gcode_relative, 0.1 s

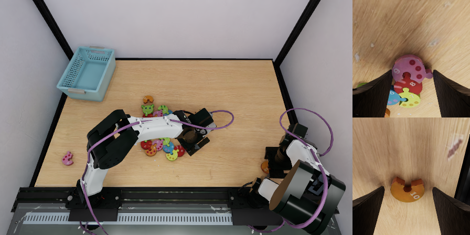R 127 -395 18, -2 -25 -97, -99 11 0, 75. L 216 -56 23, 18 -24 -95, -82 -58 -1, 62. Camera -119 -3 849, 50 0 -86, 0 -100 0

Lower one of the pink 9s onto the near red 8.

T1 G91 G1 X-0.3 Y0.2 Z-0.1 A0.0 B0.0 C0.0 S74.9
T2 G91 G1 X0.0 Y0.0 Z0.0 A0.0 B0.0 C0.0 S60.4
